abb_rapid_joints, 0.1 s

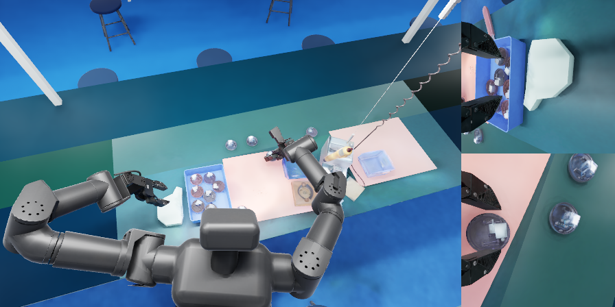R joints -72 -32 79 -58 -57 51 21, 640 -202 23, 34 28 -90, 64 -77 0, 63. L joints -5 124 -29 -135 -114 -9 27, 306 286 164, 17 -47 -87, 94 35 0, 61. Camera -90 -11 1272, 50 2 -87, 8 -100 2
T_ROB_R: MoveAbsJ [-72.5,-31.7,79.1,-58.1,-56.5,50.9,21.0], vmax, fine, tool0;
T_ROB_R: g_MoveTo 63.4;
T_ROB_L: MoveAbsJ [-4.7,123.7,-29.2,-134.6,-114.3,-8.5,27.4], vmax, fine, tool0;
T_ROB_L: g_MoveTo 61.1;

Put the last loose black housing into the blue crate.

T_ROB_R: MoveAbsJ [-73.1,-32.4,78.9,-59.3,-56.9,51.8,20.8], vmax, fine, tool0;
T_ROB_R: g_MoveTo 53.9;
T_ROB_L: g_MoveTo 60.1;
